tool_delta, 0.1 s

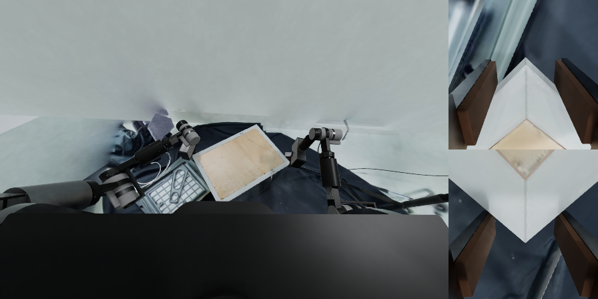R 400 838 399, 0 100 0, 26 0 97, 37. L -192 838 446, -1 100 0, 25 0 97, 35. Base. Camera 929, 0 86 51, 100 0 0

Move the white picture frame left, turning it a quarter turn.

R494509499499500498496 L492498501500500498495 B500500500
